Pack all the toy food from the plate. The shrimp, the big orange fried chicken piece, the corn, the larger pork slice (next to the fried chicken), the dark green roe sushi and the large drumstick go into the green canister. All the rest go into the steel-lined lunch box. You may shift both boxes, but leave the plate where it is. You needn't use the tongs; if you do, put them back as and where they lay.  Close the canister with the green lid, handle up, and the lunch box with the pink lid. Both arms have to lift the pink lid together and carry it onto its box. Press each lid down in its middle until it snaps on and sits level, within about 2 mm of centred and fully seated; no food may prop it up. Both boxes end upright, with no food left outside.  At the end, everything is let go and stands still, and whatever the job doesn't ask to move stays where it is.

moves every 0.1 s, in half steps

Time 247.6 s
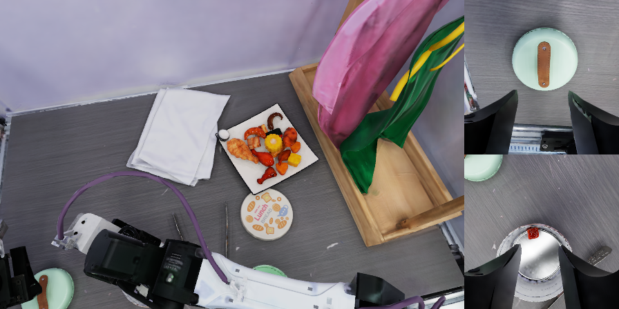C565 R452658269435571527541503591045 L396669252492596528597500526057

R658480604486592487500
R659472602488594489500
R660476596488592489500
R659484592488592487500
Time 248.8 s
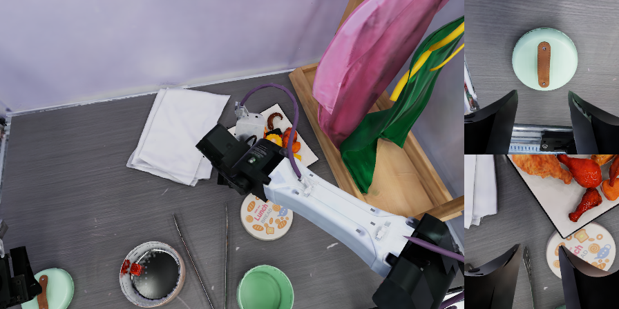C565 R511666316506586551599502485045 L396669252492596528597500526057

R629548567488574479500
R617542557488562479500
R582524529491540482500
R552506507495522485500
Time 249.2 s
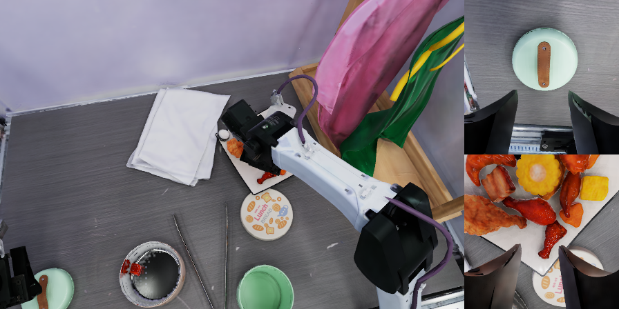C565 R525673327522588542591497459045 L396669252492596528597500526057

R531494490497510487500
R519488488499506487500
R519486488499504487500
R519486490500504488500
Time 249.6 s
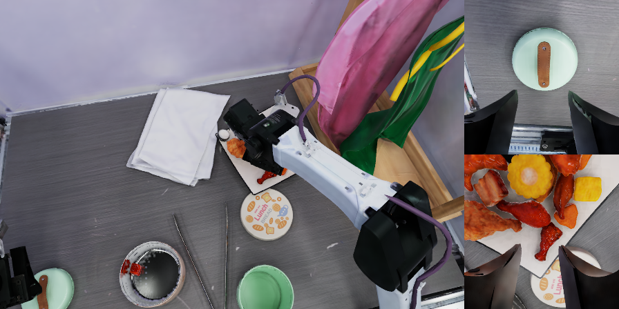C565 R527674327525588541589496455045 L396669252492596528597500526057

R517490489500502488500
R512494490500502490500
R506496491499500494500
R501496496
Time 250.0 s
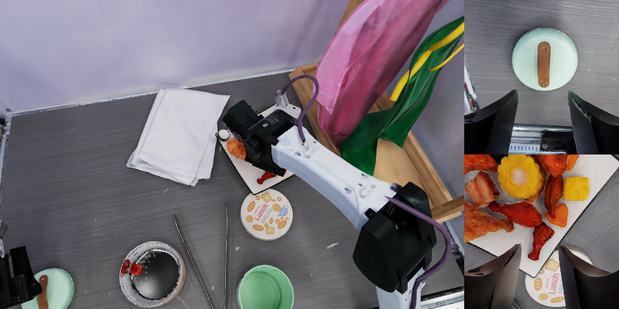C565 R529673326529587541589491454045 L396669252492596528597500526057

hold
hold
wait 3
R506526501
R512550500
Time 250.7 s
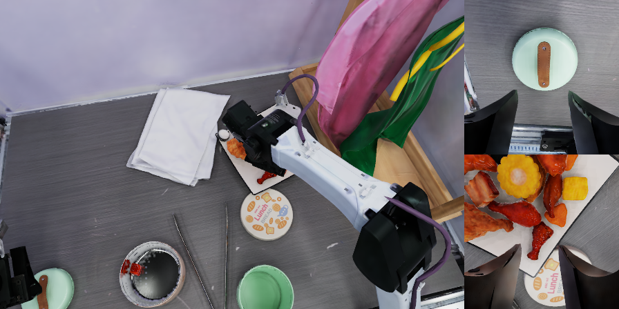C565 R529673326530586541589491454045 L396669252492596528597500526057

R514576501
R516586499
R509558508
R504536511
